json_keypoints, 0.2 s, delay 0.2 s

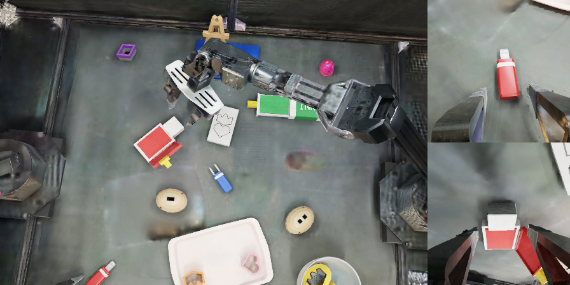R 167 104 57, -28 26 -93, -69 -72 0, 51. L -240 279 24, 66 -57 -49, -66 -75 -1, 42. Camera -149 16 1015, 25 1 -97, 7 -100 1
{"right": {"points": [199.7, 73.1, 168.2, 191.1, 130.0, 57.1, 142.0, 78.6, 57.3]}, "left": {"points": [-318.4, 347.3, 82.9, -260.2, 255.4, 23.4, -219.1, 302.3, 23.8]}}

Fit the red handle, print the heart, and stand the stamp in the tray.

{"right": {"points": [199.7, 73.1, 168.0, 191.4, 130.3, 57.0, 141.8, 78.5, 57.1]}, "left": {"points": [-305.6, 332.2, 71.9, -246.4, 240.9, 12.4, -205.7, 288.5, 12.9]}}
